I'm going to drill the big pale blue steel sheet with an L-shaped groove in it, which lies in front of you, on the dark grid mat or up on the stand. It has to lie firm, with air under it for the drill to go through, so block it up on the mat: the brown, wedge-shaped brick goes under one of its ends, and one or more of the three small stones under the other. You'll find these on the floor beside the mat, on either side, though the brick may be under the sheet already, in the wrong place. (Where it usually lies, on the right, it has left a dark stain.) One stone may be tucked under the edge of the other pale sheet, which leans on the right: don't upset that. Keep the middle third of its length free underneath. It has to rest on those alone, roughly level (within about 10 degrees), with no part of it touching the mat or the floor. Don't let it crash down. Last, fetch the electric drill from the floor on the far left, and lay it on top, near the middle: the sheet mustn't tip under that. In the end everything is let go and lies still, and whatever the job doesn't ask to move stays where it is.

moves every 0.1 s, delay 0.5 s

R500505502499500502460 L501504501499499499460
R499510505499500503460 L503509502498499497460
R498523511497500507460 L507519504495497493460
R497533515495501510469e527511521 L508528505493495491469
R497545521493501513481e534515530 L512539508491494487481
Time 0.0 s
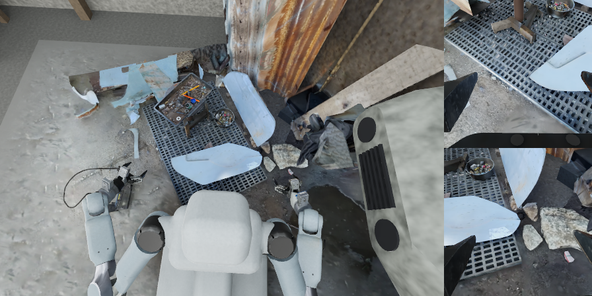C571 R589791311484560579598498521102e583743163 L394791323534558574590501457102e399746183

R496554523492501516491 L515548510489493484491e487509519
R498558526492502517500 L516553510487493483500e485509522
R497559527492501517500e526524546 L517557508486493482500
R497559528492501517500e528520549 L517556510487492482500
R499561527491501516500 L516556511486491482500e492516529
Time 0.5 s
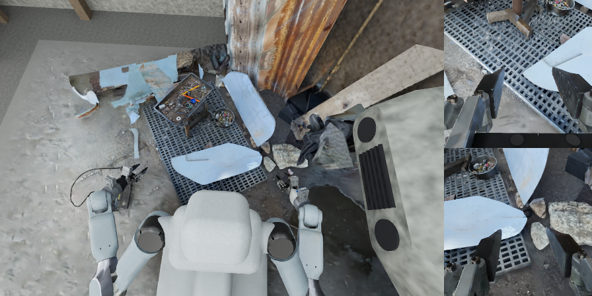C571 R588801317477561576597511520047e590747170 L397800325537561571592488463047e399749186

R498560526491501517500 L516554511487491483500e490512530
R499558527491502517500 L514554507487493485500
R500550523492502514500e507516551 L513546506489494486500
R499542520494502511500e507511546 L509537507491494488500
R501530512496500507500 L506524505494496492500e489500518
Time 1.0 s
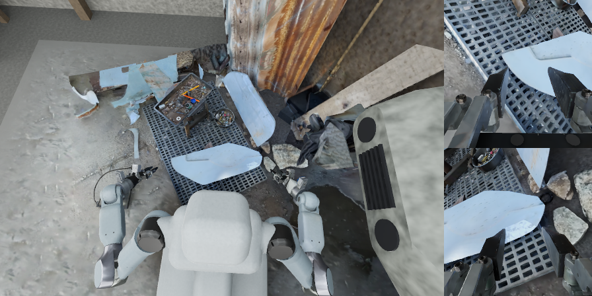C571 R586829330459560569589544515042e603760192 L406826330547563562586453483042e396758199

R501519507497500505500 L503517502496498496500e486493512
R502509504 L501510499
R500504501 L501505498
R499501500
hold
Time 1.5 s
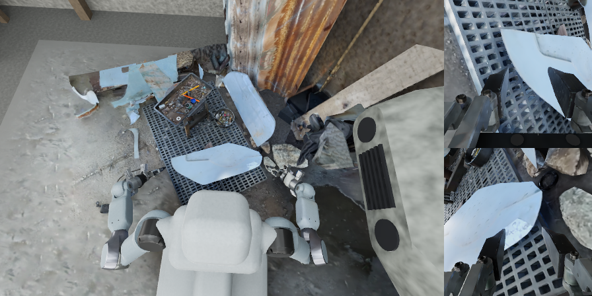C571 R585853342445555563574566507042e606769215 L412847334556561556572431504042e395765212

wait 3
R497504502 L503504502
R495508505 L505508504
R488517512 L511519509e495501515
R484524517 L516528514e495504522
R480525521e489510528 L520531514
R481524522e489508529 L521527517
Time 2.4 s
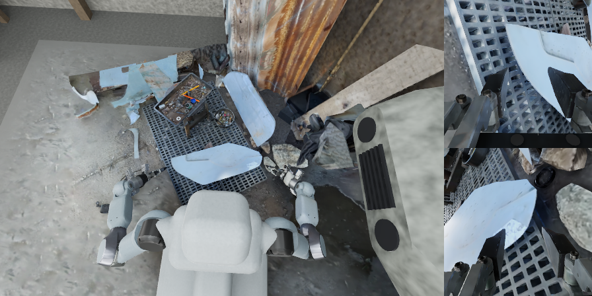C571 R585857343443554562572569506042e605771221 L413851334556562555571430506042e391764215

R484519519 L518520517
R487514515 L514515514e499504519
R492509511 L509511510e494498515
R494506508 L507510504
R498504504500500499460 L504505502499500500460
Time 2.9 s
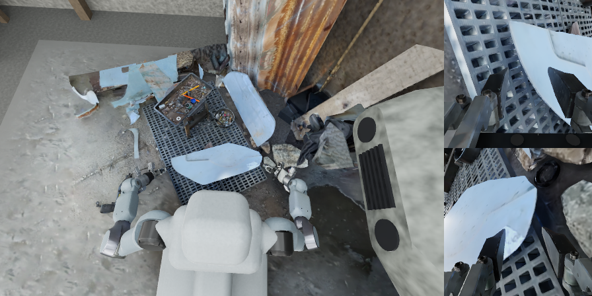C571 R578867351443554562572569506042e601776230 L420862340556562555571430506042e392767223

R500501502500500499460 L502502501500500500460
R501500500500500499470 L501500500500500500471
R501501500500500499470 L501501499500501501477
R501501500500500500470 L501501499500501501477
L501501499500500501477
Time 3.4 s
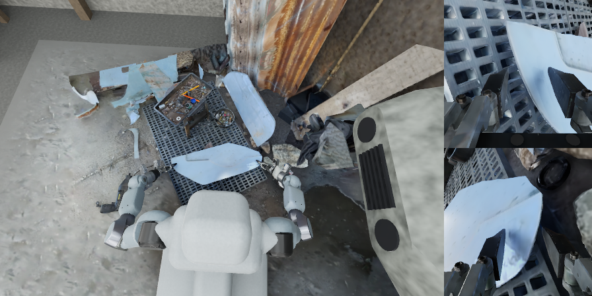C571 R572872357443554562572569506036e597778239 L425868346556562555571430507036e393769231

R501496500 L501497499
R501492500 L501492499
R500482495 L501487494e486487494
R500473491 L501483491e482482491
R500464487 L501480485
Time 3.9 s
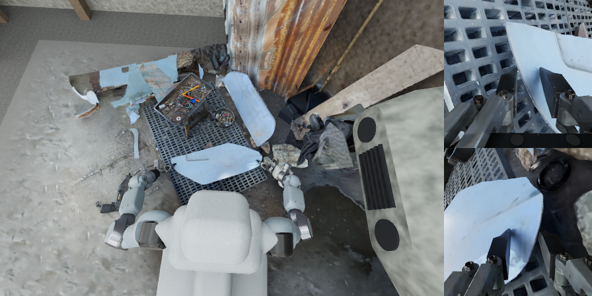C571 R572872357443554562572569506030e597778238 L426868346556562555571430507024e393769231

R500460483e522483465 L501480481
R498466488e520483475 L500484485
R497476492502499500473 L500489491e487484495
R497487497501500501473 L500493497e489488501
R498492501501500501473 L502495500
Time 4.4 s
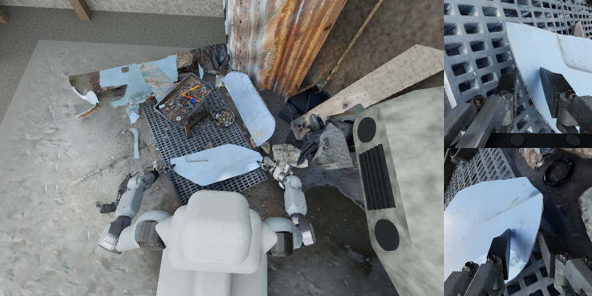C571 R572867353444556561573568505030e599777232 L425864343555563555571430507024e389765227

R499494503 L503497501
R499494503 L502496502
R499494503 L502496502
R499494503 L503496502
R499495503 L503497501
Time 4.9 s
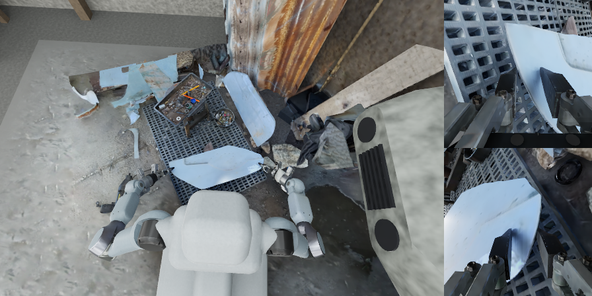C571 R572857347444556562573568505027e605772222 L425859337555563555572431507025e384758222

R499496502 L502498501
R499497502 L501498500
R499498501 L501499500
hold
hold
hold
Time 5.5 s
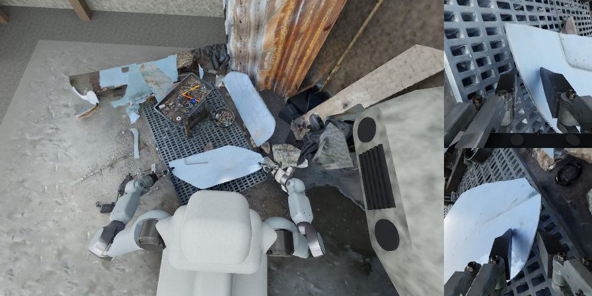C571 R572856348444555562573568505027e605772221 L425859337555563555572431507025e384758222

R499499497 L502500494
R500500493501499500490 L502499488
R501501481501498501490 L504499473501499500490
R502503472501497501490e512487485 L505500462502498500490
R503505462502497500490e514483480 L507501448502497500490e499478463
R503505457502496500490 L507500442502497501490e502475459
R503507452501496500490 L508500438502497501490
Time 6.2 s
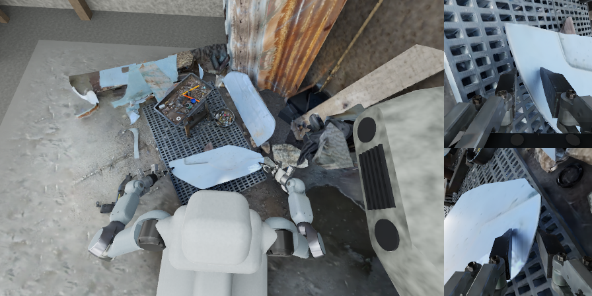C571 R572855348444554562573568506027e606771220 L425858336555562555572430507025e383757220

R503506453501496500490 L508499438502497501490
R503507456501496501490 L507501440502497501490
R503508458502496501490 L507502444502497501490
R502516467 L506511457501498500490
R502523475 L505518470501499500490e517506486
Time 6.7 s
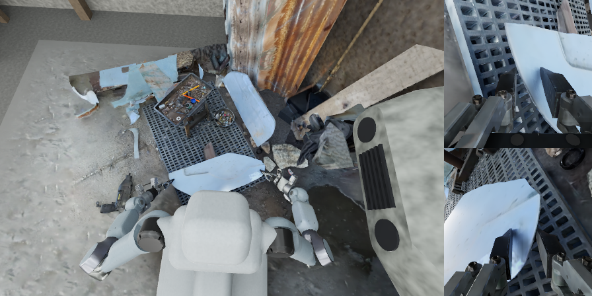C571 R573855333440550563571569513026e610765212 L427858314552560561572431507025e383749205

R500531485 L502526484e517518496
R500536491499499500490 L501532492
R499532495 L500528498
R500527495e486515510 L500523499
R499520495e489511506 L500516500
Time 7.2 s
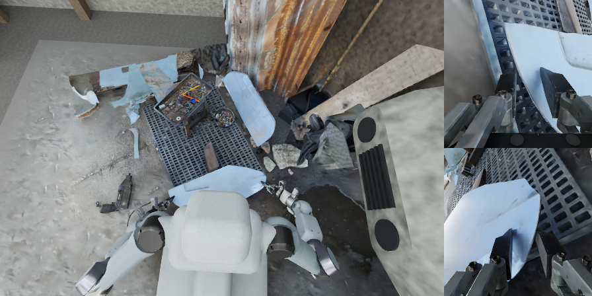C571 R574858315436546561570569520026e611761205 L429860288548558566572431507025e389741190

R500515496 L500512500
R500513496 L500510500
R499512496 L500509499
R500509496499500499514 L499505500500499500514
R501506496499500499512 L498502500500499500511
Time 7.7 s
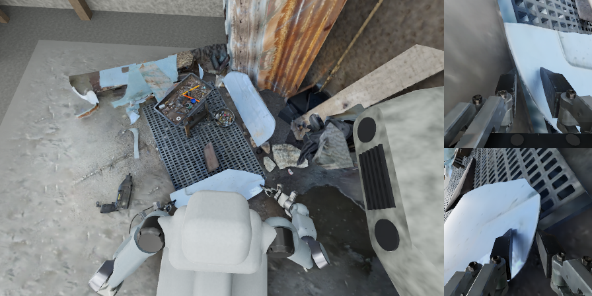C571 R574871313436546561569569521026e606768210 L429872285548557566572431507025e394750191

R503505496499500500510 L496502499500499500509
R506504498 L492502499
R506505498 L492503499
R504505497 L492504499
R504505496 L492504499
